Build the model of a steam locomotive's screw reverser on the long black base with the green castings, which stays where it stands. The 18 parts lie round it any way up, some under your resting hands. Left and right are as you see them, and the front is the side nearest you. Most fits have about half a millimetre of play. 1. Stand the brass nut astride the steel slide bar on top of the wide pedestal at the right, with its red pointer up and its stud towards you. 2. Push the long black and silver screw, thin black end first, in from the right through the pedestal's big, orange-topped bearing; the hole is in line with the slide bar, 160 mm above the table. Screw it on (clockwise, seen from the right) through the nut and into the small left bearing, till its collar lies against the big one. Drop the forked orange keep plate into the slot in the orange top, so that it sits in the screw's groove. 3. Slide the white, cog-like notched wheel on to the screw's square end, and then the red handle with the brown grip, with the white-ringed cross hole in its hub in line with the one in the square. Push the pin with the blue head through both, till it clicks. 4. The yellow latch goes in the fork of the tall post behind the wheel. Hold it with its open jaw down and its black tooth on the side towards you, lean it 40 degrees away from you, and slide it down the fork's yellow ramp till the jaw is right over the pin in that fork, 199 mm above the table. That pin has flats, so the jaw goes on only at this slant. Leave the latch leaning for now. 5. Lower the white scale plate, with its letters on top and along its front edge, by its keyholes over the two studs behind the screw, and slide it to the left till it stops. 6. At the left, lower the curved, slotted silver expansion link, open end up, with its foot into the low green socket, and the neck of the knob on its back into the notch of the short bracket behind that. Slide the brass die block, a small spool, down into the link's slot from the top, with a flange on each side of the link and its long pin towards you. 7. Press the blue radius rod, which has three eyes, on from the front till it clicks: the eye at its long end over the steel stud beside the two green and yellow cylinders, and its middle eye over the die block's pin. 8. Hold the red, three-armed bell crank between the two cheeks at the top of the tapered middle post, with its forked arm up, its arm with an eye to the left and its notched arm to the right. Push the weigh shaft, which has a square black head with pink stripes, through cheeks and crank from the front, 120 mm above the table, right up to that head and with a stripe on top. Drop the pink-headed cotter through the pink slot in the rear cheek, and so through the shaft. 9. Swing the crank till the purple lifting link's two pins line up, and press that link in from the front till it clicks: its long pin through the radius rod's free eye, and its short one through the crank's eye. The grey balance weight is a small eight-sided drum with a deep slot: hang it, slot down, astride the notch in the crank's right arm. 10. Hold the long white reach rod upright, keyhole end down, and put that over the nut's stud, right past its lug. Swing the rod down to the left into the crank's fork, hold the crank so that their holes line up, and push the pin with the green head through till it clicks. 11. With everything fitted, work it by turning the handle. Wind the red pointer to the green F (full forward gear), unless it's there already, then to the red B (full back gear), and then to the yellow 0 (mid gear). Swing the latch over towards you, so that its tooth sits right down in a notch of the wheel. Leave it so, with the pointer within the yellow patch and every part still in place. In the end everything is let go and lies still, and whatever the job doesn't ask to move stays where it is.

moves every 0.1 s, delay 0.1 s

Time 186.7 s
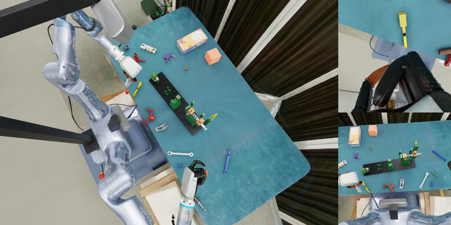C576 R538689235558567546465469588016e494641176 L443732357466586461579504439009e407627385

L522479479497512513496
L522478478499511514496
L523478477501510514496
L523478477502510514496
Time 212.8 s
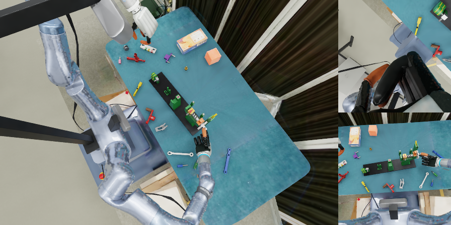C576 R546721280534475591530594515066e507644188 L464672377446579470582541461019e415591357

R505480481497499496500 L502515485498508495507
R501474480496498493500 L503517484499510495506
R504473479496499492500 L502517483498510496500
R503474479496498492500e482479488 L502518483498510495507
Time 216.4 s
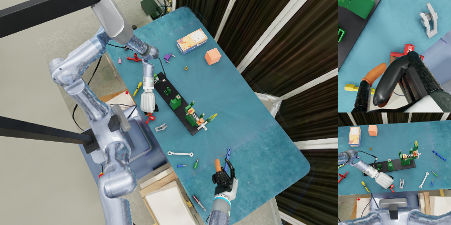C576 R550674243513486598568573501066e476610178 L474742314499600502471502404031e450642365

L500518484499506498500
L502520487500504499500
L500518487500503499500
L500515490
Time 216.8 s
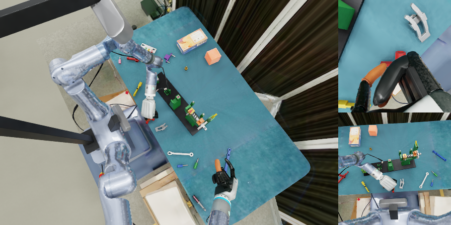C576 R550674243513486598568573501066e476610178 L474749307502600501463502407031e453651361

L501512492500502499500
L500510496
L500509498
L500508499
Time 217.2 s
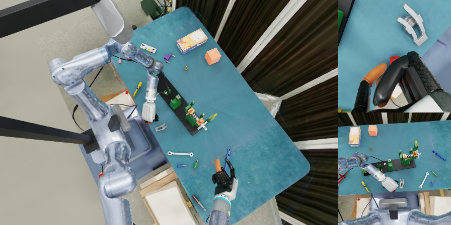C576 R550674243513486598568573501066e476610178 L475754305503600501462502408031e454656359

L499508499
L498508500
L498508500
L499506500
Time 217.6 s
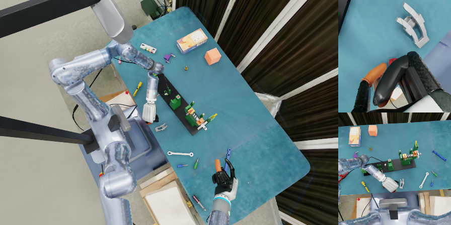C576 R550674243513486598568573501067e476610178 L475757304504600501462502408031e453659358

L499503500
hold
hold
hold
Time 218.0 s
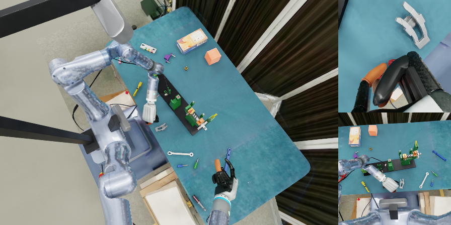C576 R550674243513486598568573501067e476610178 L475758304503600501461502408031e453661357

hold
L499503501
L500505501
L500505500
L500505500
L499505500
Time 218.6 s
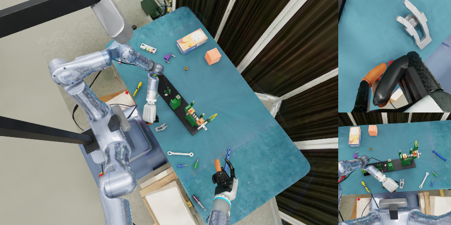C576 R550674243513486598568573501067e476610178 L475760304503600501461502408031e453662357

L499504500
L500502500
hold
hold
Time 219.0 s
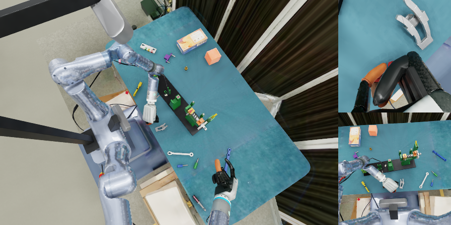C576 R550674243513486598568573501067e476610178 L475761304503600501461502408031e453664356

hold
L500501500500500500492
L500502500500500500492
L499502500500500500471
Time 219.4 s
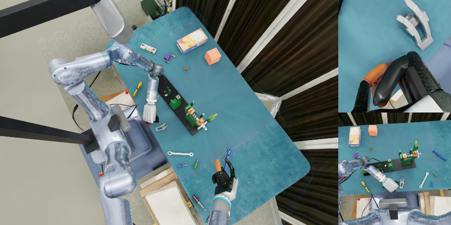C576 R550674243513486598568573501067e476610178 L475761304503600501461502408031e453664356

L499501500500500500474
L500500500500500500481
L500500500500500500481
L500500500500500500481
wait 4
L500488500
L500476500
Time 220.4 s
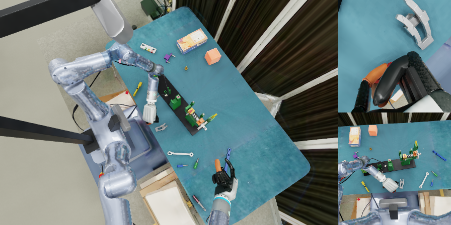C576 R550674243513486598568573501067e476610178 L474761304503600501461502408024e453663357

L508463503500495501490
L513456505501491502490
L515460506502486503490
L514467506503483504490
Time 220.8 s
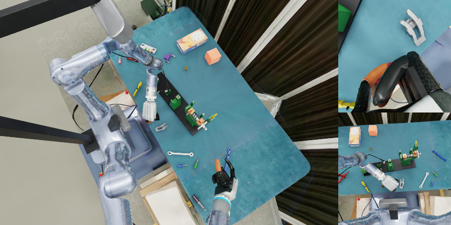C576 R550674243513486598568573501067e476610178 L476747305499600502470501405024e453648360

L513470506503482505490
L513469505502482505490
L513470505502482505490
L512470506503481505490
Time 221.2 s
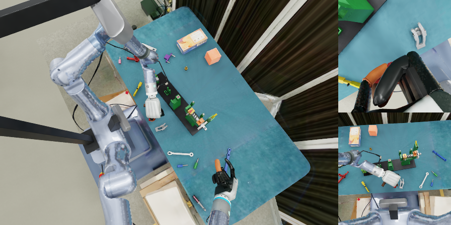C576 R550674243513486598568573501067e476610178 L480735307489599504495503400024e450633364

L512470506503481504490
L512470505503482504490
L512470505502482505490
L512469505502482505490
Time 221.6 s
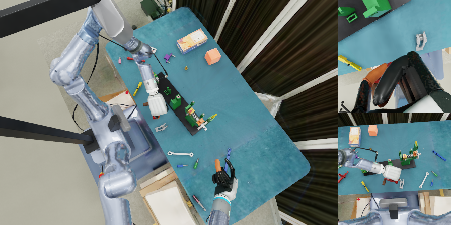C576 R550674243513486598568573501067e476610178 L484723309480598503521508403024e444619364

L512470505503482504490
L512470504503483504490
L511470505503482505490
L512470505503482504490
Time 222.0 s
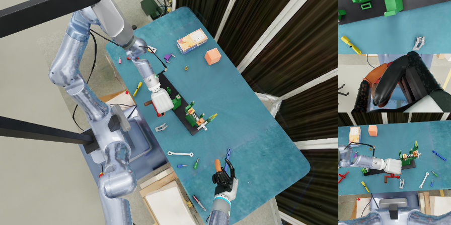C576 R550674243513486598568573501067e476610178 L488711310471596500545514412024e438606359

L512470505503483504490
L511470505503483505490
L511470506503483504490
L512470506504484503490
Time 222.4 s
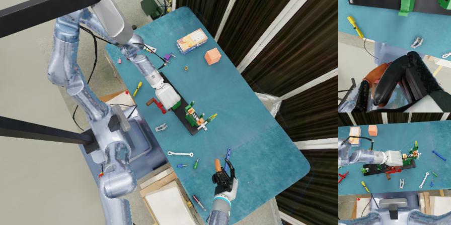C576 R550674243513486598568573501067e476610178 L492699312462592493566522428024e431595349

L512470506504484504490
L513470505505485504490
L512470505505485504490
L510471505505485504490
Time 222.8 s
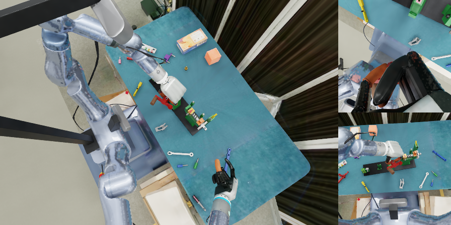C576 R550674243513486598568573501067e476610178 L496687314457589485581530450024e426587333

L510472505505486504490
L510472505504486505490
L510471505504486505490
L510470506505486505490
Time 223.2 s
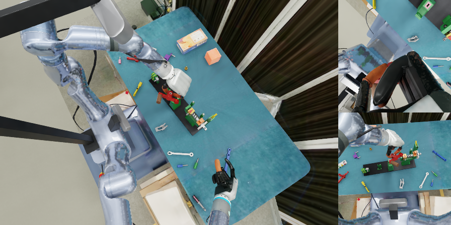C576 R550674243513486598568573501067e476610178 L501675315455586477588538472024e425586316

L509473505504492503490
L508476505503497502490
L504487502
L501497501e500499505
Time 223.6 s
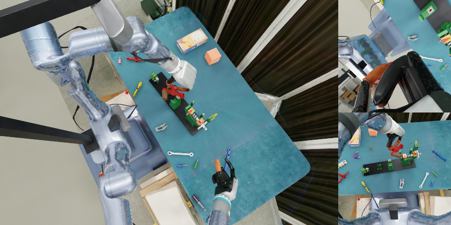C576 R550674243513486598568573501067e476610178 L505664317455586475589543484024e428588308

Le498498505
hold
hold
hold
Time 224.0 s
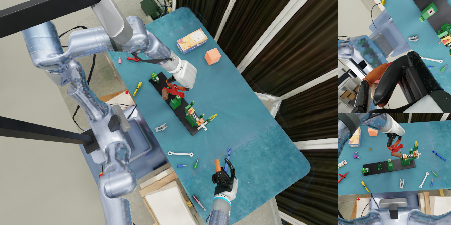C576 R550674243513486598568573501067e476609178 L504664317454585475589543485024e428588309

R493499509499500500495
R487497517498500501495
R481495524497500504492
R479494526496501505493
R480495524496500504500
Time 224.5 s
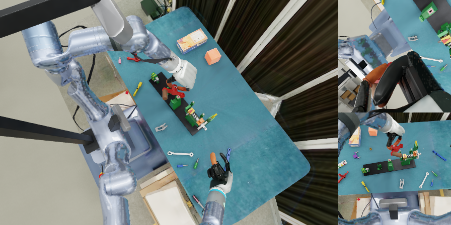C576 R545672251514490598565576498062e474603183 L504664317454585475589543484024e428588309

R480495524496500505494e494482519
R479495526496501506494e494484518
R476496526495499505500
R476497525495499505493
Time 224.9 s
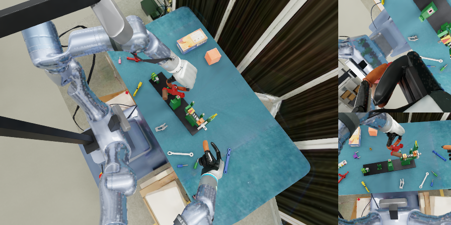C576 R536669262517495598559581494054e472595191 L504664317454585475589543484024e428588309

R476496526495499505493
R476496526494499505500
R476496526494499505494
R475496527495498505493
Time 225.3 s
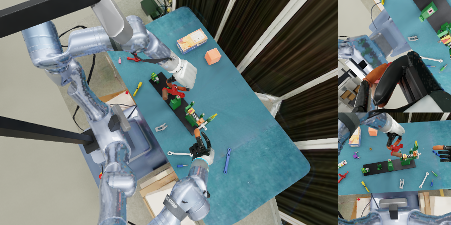C576 R528667273519503598551585487045e472592196 L504664317454585475589543484024e428588309

R476495526495498505500
R478494527495500505500
R477494528495500505500
R476495528496499506500
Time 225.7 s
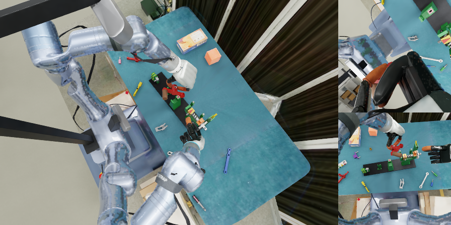C576 R518665284519512598544588481040e473588205 L504664317454585475589543484024e428588309

R476495527496500506500
R477494527496500506500
R476494527496499505500
R481496526497500504500
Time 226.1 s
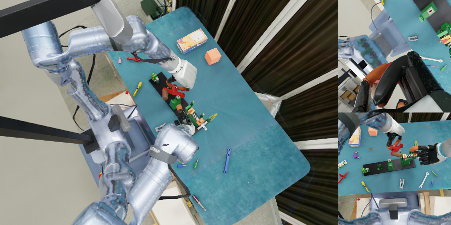C576 R509662295518519597536590476040e473585216 L504664317454585475589543484024e428588309

R485498522498500502500e493496526
R489499518498500501500e493497521
R491499514
R493499511
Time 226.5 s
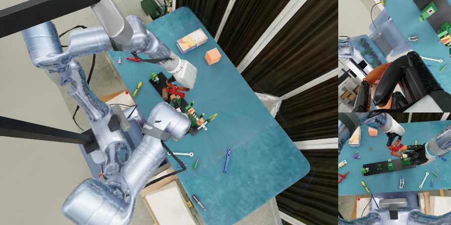C576 R504661304518522596533590473040e471583226 L504664317454585475589543484024e428588309

R496500510
R499500509500500501500
R500501508
R500502507
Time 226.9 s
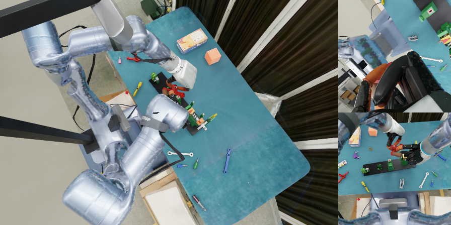C576 R503661308517522596533590473040e470583230 L504664317454585475589543484024e428588309

R500501507
R501501507
R500501505
R500501503 L500500498
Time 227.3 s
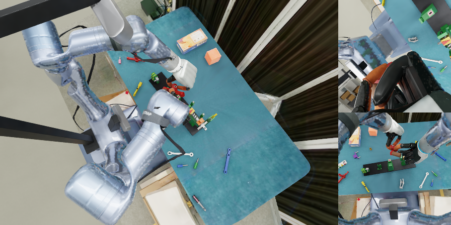C576 R503662310517523596533590473040e471584232 L504664318454586476589543485024e428588309

R500500501 L500500497
R500500501 L500499496
L500499496
L500499496
L500499496
L500499497
L500499497
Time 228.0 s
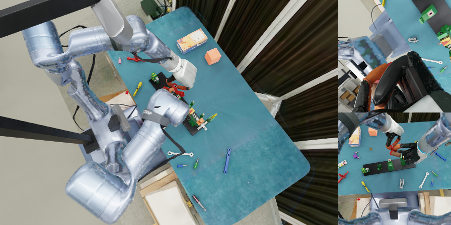C576 R503662310517523596532590473040e471584233 L504664318454585476589543485024e428588309

hold
hold
hold
R500500502
R501500505499500499500
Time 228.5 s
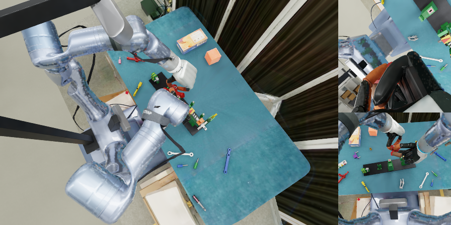C576 R503662311517523596533591473040e471584233 L504664317454585475589543484024e428588310

R502500506
R501501506
R500501503
hold
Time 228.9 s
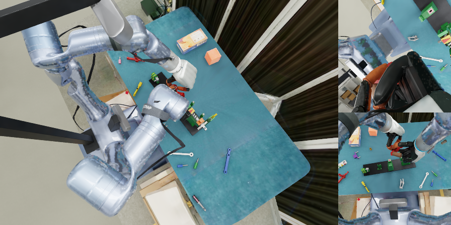C576 R503662313518523596533590472040e471584236 L504664317454585475589543484024e428588310

hold
hold
R500500501500500500490
R501500502500500500490
R500500502500500500471
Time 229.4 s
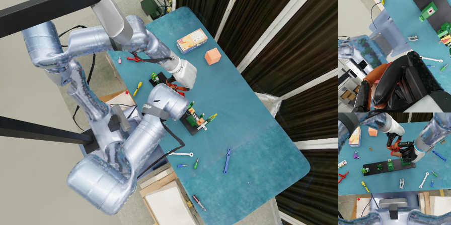C576 R503662313518523596533590472031e471584236 L504664317454585475589543484024e428588310

R500500500500500500474
R500500500500500500479
R500500500500500500479
R500500500500500500479
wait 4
L500500500500500500514
L500500500500500500514
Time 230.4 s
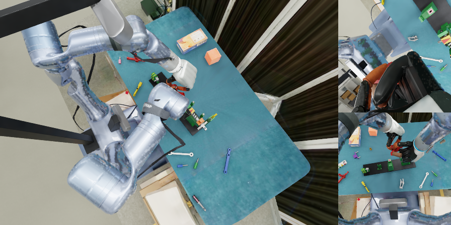C576 R503662314518523596533590472026e471584236 L504664317454585475589543484024e428588310

L500500500500500500510
hold
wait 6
L507491513
L514481527
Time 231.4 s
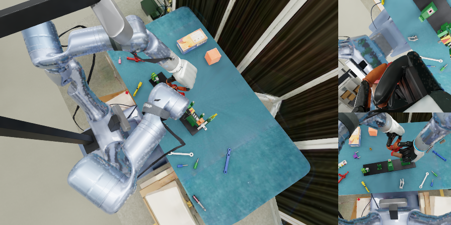C576 R504662314518523596533590472025e471584236 L505663318454585475589543484027e428588310

L510487520
L502497505
L499500498
hold
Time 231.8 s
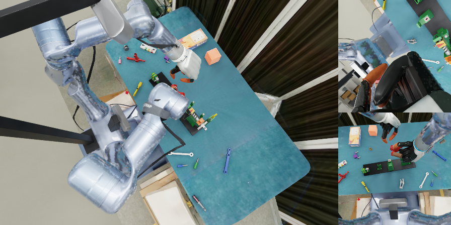C576 R504662314518523596533590472025e471584236 L508659324454585475589543485027e432589314

hold
L493501507
L487501516
L482501524
L480501527
